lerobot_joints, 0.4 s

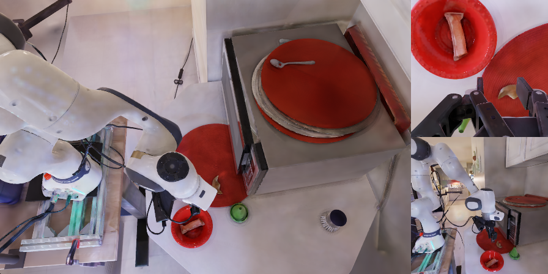R joints -20 0 1 -150 8 155 -35, 430 -144 142, 9 3 -100, -18 98 1, 45. Camera 459 -368 1028, 3 46 -89, 100 -8 -1
{"j1.pos": -19.8, "j2.pos": -0.2, "j3.pos": 0.6, "j4.pos": -150.2, "j5.pos": 8.2, "j6.pos": 154.8, "j7.pos": -35.3, "grip.pos": 50}

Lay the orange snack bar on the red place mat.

{"j1.pos": -24.0, "j2.pos": 10.5, "j3.pos": -3.6, "j4.pos": -145.0, "j5.pos": 2.3, "j6.pos": 156.1, "j7.pos": -45.3, "grip.pos": 50}
